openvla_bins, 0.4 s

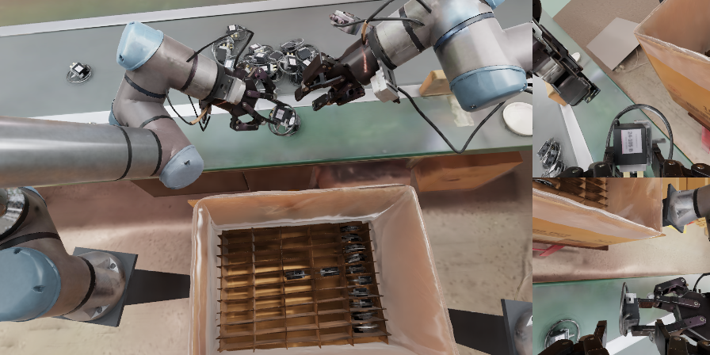R 87 -164 583, -66 31 68, -75 -20 -63, 52. L 19 -148 635, 75 20 63, -40 90 19, 39. Camera 737, -6 -36 -93

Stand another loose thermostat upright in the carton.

115 134 141 133 127 124 152 128 128 128 127 128 128 0
